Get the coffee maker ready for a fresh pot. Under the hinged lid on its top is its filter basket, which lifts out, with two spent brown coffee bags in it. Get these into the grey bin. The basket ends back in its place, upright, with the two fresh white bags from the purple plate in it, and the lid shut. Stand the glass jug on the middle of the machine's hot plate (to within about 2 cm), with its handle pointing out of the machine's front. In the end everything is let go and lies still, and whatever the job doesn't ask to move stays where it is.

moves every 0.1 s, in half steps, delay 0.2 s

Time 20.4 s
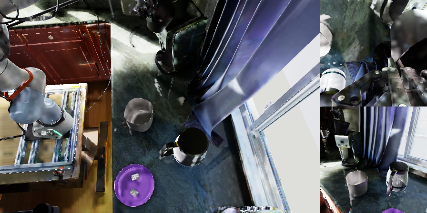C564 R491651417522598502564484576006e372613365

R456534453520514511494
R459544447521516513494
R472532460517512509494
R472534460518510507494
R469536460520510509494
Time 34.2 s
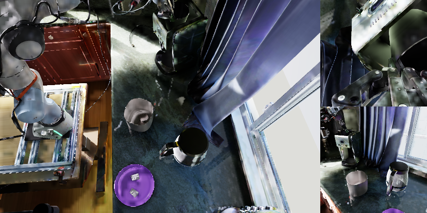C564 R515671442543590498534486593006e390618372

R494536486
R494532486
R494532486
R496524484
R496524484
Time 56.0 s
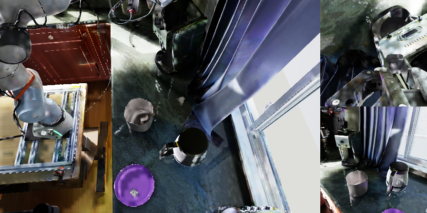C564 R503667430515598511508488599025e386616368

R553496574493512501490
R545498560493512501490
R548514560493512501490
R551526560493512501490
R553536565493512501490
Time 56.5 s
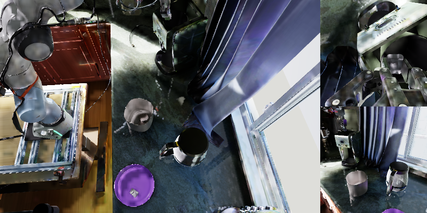C564 R509666443516598511510487599025e397622375

R542532551493512501490
R537552537493510501490
R531566523493508501490
R525570514493508501490
R524570510493508499490
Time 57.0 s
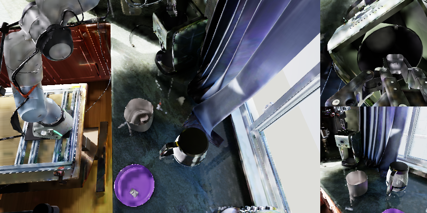C564 R516672453515598511513487598025e407630382

R518564507493508499490
R513558501493508499490
R507550499493506499490
R504542496493506499490
R503536494493506499490
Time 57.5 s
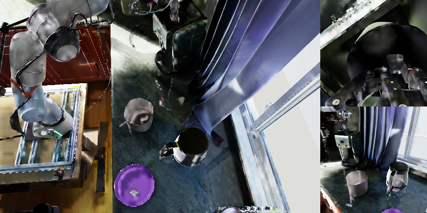C564 R520683456514598511514487598025e410634384

R501532493493506499490
R503530492493506499490
R503530492493506499490
R504532493494508497490
R503528492494508497490
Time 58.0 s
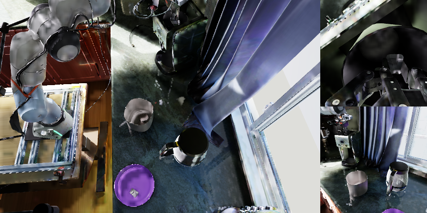C564 R520688457514598511513487598025e410634384

R503524489493506499490
R501516487493506499490
R501512487493506499490
R501510487493506499490
R501510487493506499490
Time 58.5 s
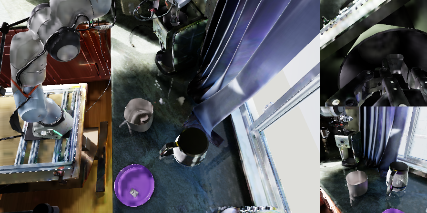C564 R521690457515598511514487598025e410634384

R500510492494506500490
R499508496
R499504499
hold
hold
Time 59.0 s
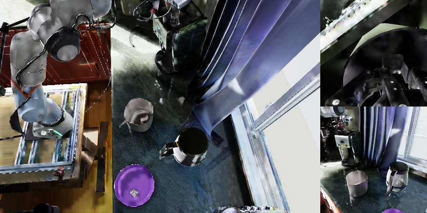C564 R521691456515598508516489598025e410634384

hold
hold
hold
hold
R499500499500500500514
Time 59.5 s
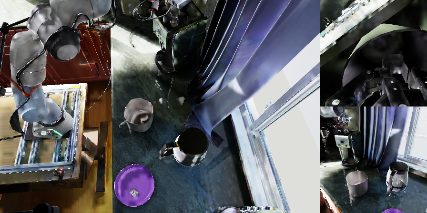C564 R521692456516598508517490598025e410634384

R500498500500500500510
R500498500500500500510
hold
hold
hold
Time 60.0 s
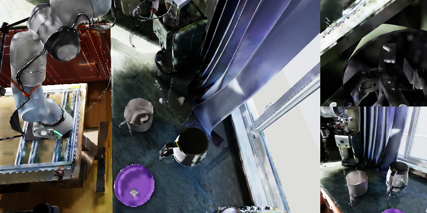C564 R521692456516599507517490598035e410634384

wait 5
R496472499
R490444496
R486416494
R484398493
R472390474
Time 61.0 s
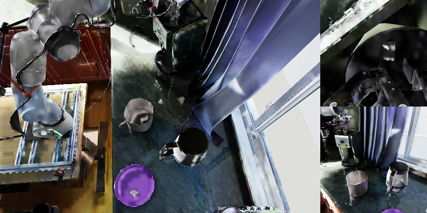C564 R520688455515599507517490598034e410634384

R465388456500500500500
R458420435500502503500
R454450419
R451478408501502504500
R455498426
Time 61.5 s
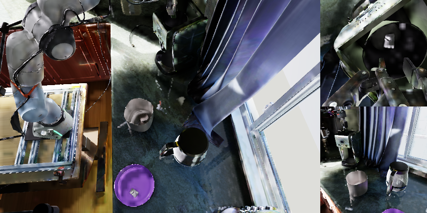C564 R516668450516598506519491598034e407631382

R451512425503500506500
R451520425
R449526415506500503500
R455522432506498500500
R455526429506498500507
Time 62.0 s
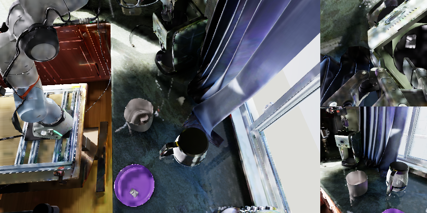C564 R511667435514599503523493597034e399623375

R454530428506498500507
R454534419507500501505
R461528435507498501500
R461530432507498501500
R462532431507498499500
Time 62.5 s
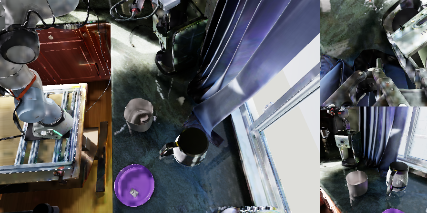C564 R506670421512599502526495596042e390618369

R461538423507500499500
R465532439507498499500
R466532438507498499500
R466534435507498499500
R466540426507500499500
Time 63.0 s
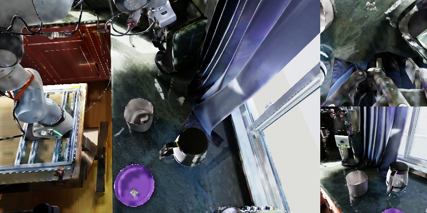C564 R502675407511599502529495596042e382615364

R471532442507498499500
R471534439507500499500
R471534436507500496500
R469540429507500496500
R473532445507498496500
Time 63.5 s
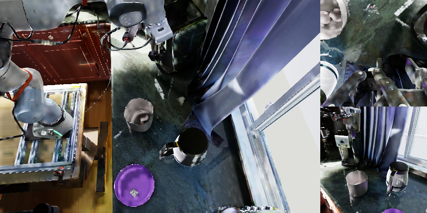C564 R499681393509600501532496595042e377613360

R472532443506498497500
R473534439506498497500
R472538429506500497500
R476532445507498496500
R475532440507500496500
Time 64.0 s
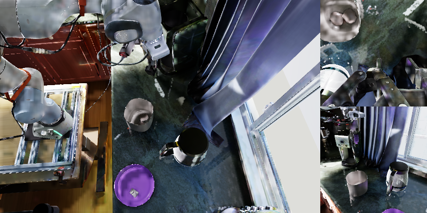C564 R496687380508600501535497594042e373612357

R473532439507500496500
R473536431506500497500
R478530446506498494500
R478530443506498494500
R476532439504500496500
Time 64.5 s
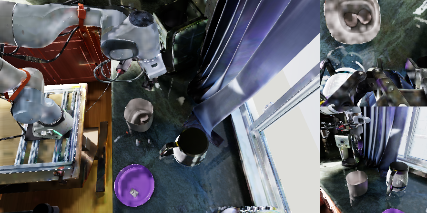C564 R493693366506600501538497593042e370612355

R475536429
R479528445504498496500
R478530440503500494500
R478530438503500494500
R476534428
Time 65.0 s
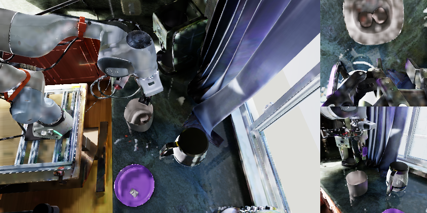C564 R490699353505600501540497591042e368612353

R479528442503498494500
R479528439501500496500
R479530436
R478534426500500494500
R482528439
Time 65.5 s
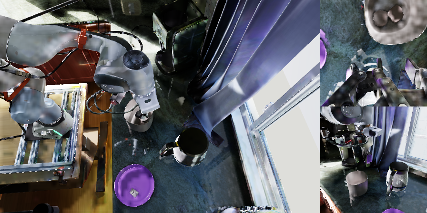C564 R487705340504600502543497590042e368612352

R482530436500498494500
R483532432499498496500
R482536422499500496500
R488532436
R488536433499500496500
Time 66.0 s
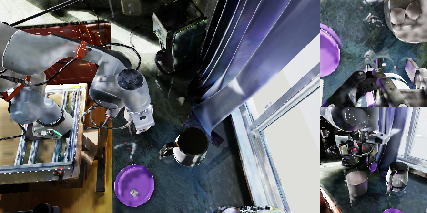C564 R484710327503600502546496589042e367612350

R489538429
R488542419497500497500
R490534436
R490536433499500499500
R490536431
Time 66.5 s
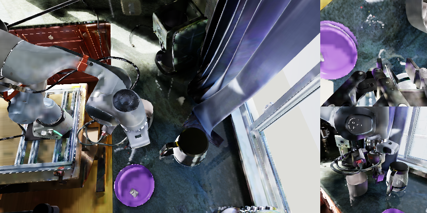C564 R480715313503600502548497587042e369612349

R490540419499500499500
R495532435
R496534434
R499534431499500496500
R498540421501502496500
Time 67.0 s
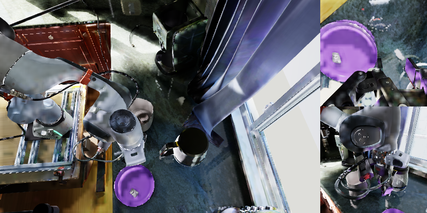C564 R476721300501600501550499586042e374613348

R500532435
R500536432501502496500
R502538428
R500544421500502497500
R502536434
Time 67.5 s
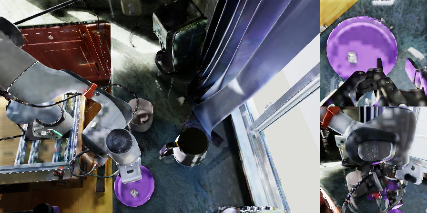C564 R473727288500600501553500585042e379614346

R502540434
R505542436499500496500
R503542438
R503540441500502494500
R504532453
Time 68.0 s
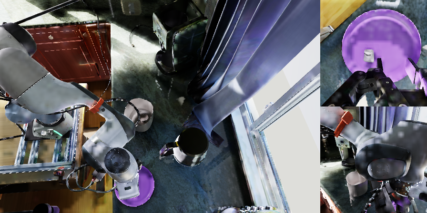C564 R471734276499600500555501584042e386617343

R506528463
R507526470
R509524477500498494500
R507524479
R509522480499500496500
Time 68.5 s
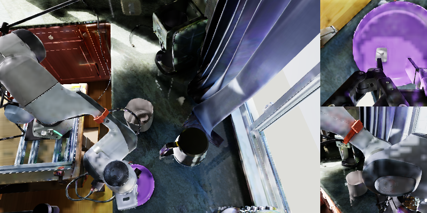C564 R470739269498600500556501583042e392619341

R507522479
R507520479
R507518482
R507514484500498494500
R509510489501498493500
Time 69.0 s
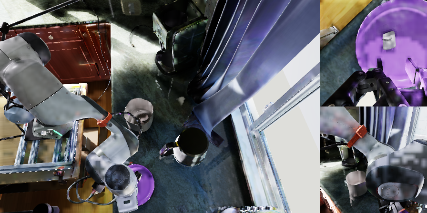C564 R470742266497600500557502582042e395620340

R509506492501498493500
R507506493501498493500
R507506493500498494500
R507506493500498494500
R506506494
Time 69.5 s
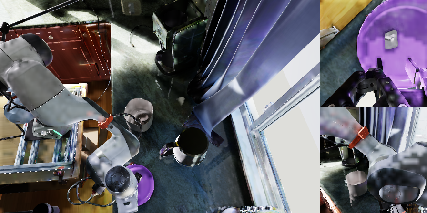C564 R470743266498600500557501582042e396621340

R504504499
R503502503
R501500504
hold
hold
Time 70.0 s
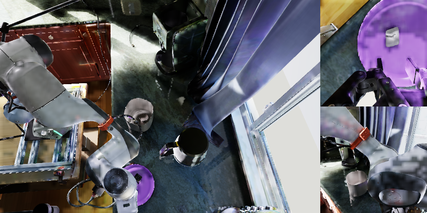C564 R471744265500600500556500583042e396621339

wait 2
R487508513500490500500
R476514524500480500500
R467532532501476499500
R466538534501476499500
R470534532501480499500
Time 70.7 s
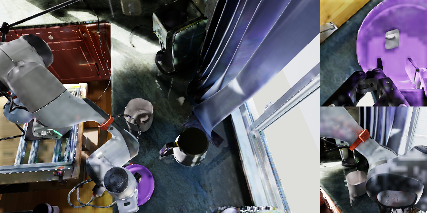C564 R470746266499600500552501586042e396621339

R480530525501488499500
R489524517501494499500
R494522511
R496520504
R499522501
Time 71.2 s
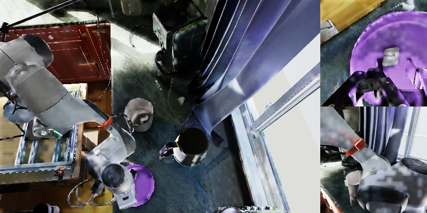C564 R466753270499600500544500590042e396621339

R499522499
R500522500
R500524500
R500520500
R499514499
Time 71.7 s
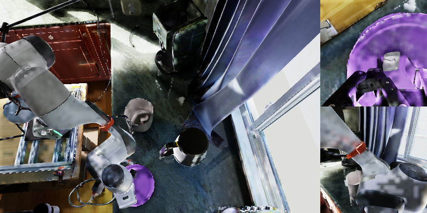C564 R466756270500600500543500590042e398622339

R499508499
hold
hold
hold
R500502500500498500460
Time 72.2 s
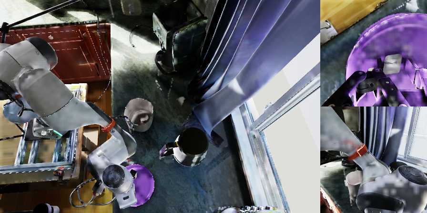C564 R465758270499600500543500590042e399623339

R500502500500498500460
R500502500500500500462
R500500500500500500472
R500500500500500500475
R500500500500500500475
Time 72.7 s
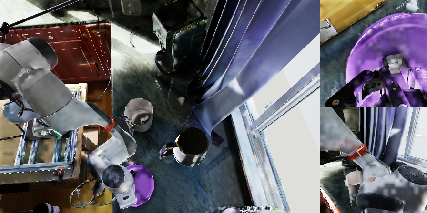C564 R465758270500600500543500590025e399623339

R500500500500500500475
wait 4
R501474501
R500446503
R506410525
R507380550501498499490
R512368586
R514370616501498499490
R507394623
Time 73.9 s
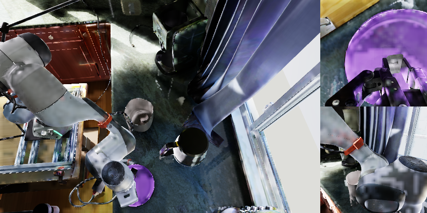C564 R468750272501600500541500591025e394620340

R501416617503500500490
R494434605503500500490
R488454573
R488456571
R491456576500502503490
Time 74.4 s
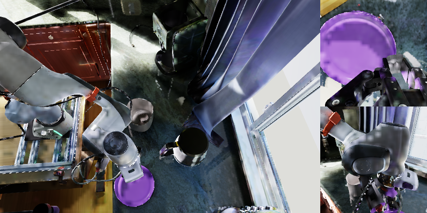C564 R474733292504600502538497592025e379614346

R495450586
R494456571
R493456572499500501490
R493456575
R495452583
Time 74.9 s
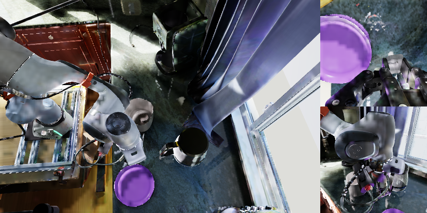C564 R477727305505600503537496593025e373613349

R493460569
R493458569497502503490
R493458569
R494454579497500503490
R493460564
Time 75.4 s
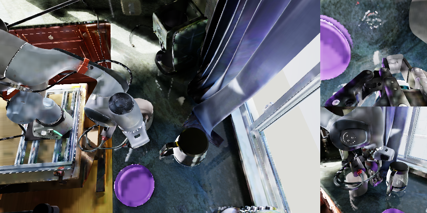C564 R479721318506600503536495593025e368612351

R494458565
R495456566497502503490
R498450575
R497456559
R500454562499502501490
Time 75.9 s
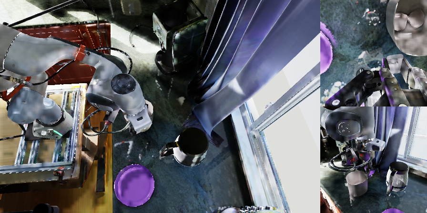C564 R481716331507600504534494594025e365612352

R500452565
R502448576
R500454562
R501452566500504503490
R503452568
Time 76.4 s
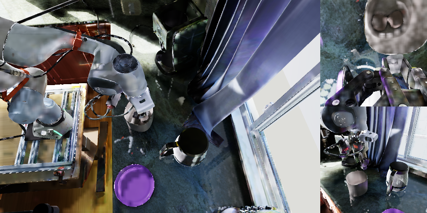C564 R484709346509600503532494595025e362612354

R504446578500502503490
R501454564
R501452566
R501452569501504501490
R504448578
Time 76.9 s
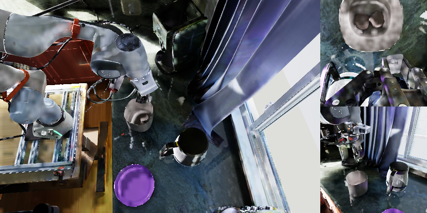C564 R487702359510599503530494595025e362612355

R501456564
R503454565501504504490
R504452566
R508448576501502504490
R507458564
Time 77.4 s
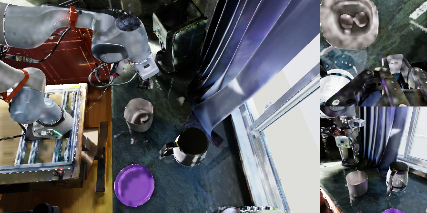C564 R489695371511599504529493595025e362612356

R508460565
R511458568499504504490
R514454576
R511462562499504504490
R512462564500504506490
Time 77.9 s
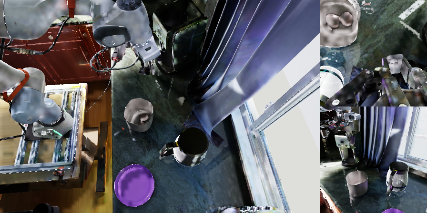C564 R490688383512599505527492596025e363612357

R517460565499504504490
R519456574
R515462561499504504490
R518464564499504504490
R521464567499504504490
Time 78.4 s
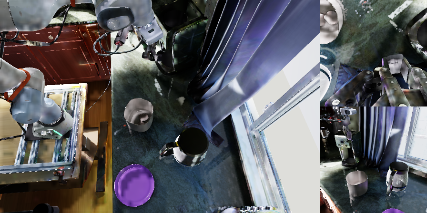C564 R493681398514599506525490596025e368612360

R525460574499504504490
R520466559496506504490
R524468561496506504490
R528468562494504503490
R534464568494504503490
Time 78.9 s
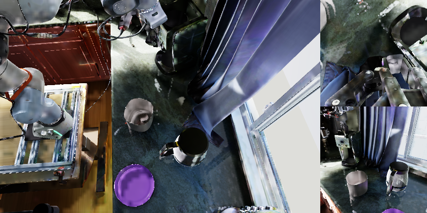C564 R496675412514599509523488597025e375613362

R528472554494504503490
R534474557493506501490
R539476560493506501490
R544472569493506501490
R537478554493506501490
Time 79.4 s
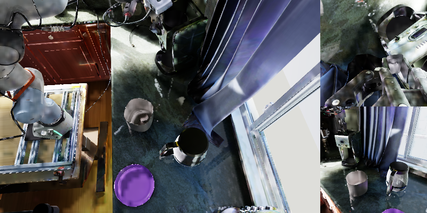C564 R501670425514598510522487597025e383615366

R542482557493506501490
R546486561493506501490
R551488571493504501490
R542490557493506501490
R545506557494506500490
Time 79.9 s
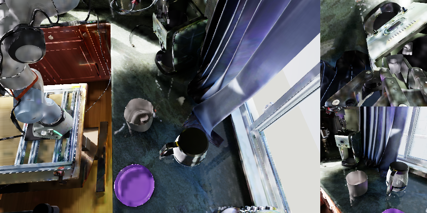C564 R507667438515598510520487597025e394620371

R548518557494506500490
R551528562494506500490
R541522547493506501490
R535542533492508500490
R531558520492508500490
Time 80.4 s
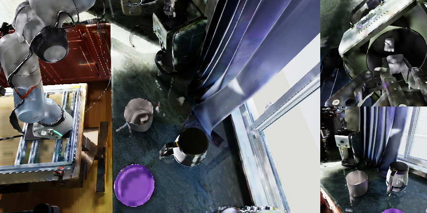C564 R514669451515598511518486597025e405628378

R525562509493508499490
R523562506494508497490
R517556500494508497490
R511548494492508497490
R507540490492508497490
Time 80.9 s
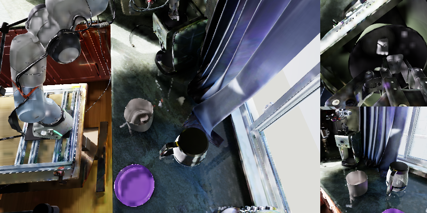C564 R519680456514598511518486597025e411633382

R506530489492508497490
R506526489493508496490
R506522486493508496490
R506522486493508496490
R506522483492508497490
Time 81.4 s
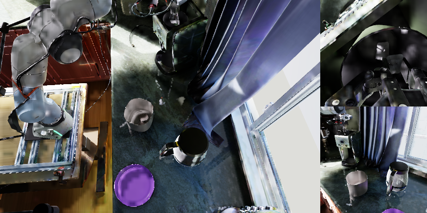C564 R520687457514598511518486597025e412634382

R506522483492508497490
R506518483493508499490
R506512483494508497490
R506508483494508497490
R504504484494508497490
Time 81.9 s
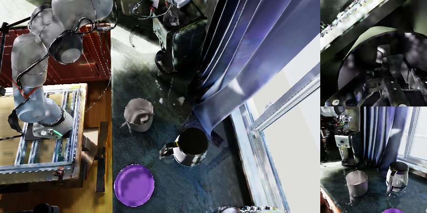C564 R520690458514598511518487597025e412634382

R501504484493508499490
R501502484493508499490
R500502486493506499490
R499502490494504497490
R496500496
